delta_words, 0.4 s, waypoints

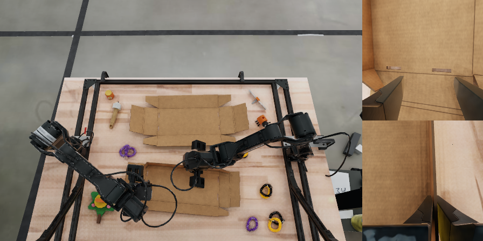R 14 1022 244, -59 81 4, 8 1 100, 3. L -172 999 156, 26 93 27, -8 30 -95, 50. Camera 1047, -1 91 41, 100 1 0

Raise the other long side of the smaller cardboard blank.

R right 1 down 2 tipright 1 close 2 L right 2 up 4 near 24 tipaway 5 tipright 2 open 21
